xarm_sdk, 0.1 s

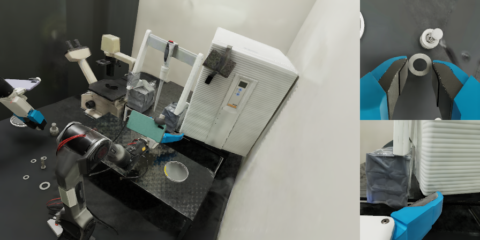R 517 -300 213, 100 -5 -6, -5 -100 1, 157. L 262 207 79, 46 -6 -89, 28 -94 21, 31. Camera -242 -525 782, 82 19 -54, 38 -88 27
right.set_servo_cartesian([517.4, -300.1, 213.1, 170.5, -86.4, 6.7])
right.set_gripper_position(850)
left.set_servo_cartesian([261.8, 207.5, 78.9, 166.7, -24.2, 22.1])
left.set_gripper_position(170)

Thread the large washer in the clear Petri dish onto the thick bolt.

right.set_servo_cartesian([517.4, -300.1, 213.2, 169.6, -86.5, 7.6])
left.set_servo_cartesian([267.5, 207.9, 89.7, 165.6, -25.8, 22.9])
left.set_gripper_position(110)
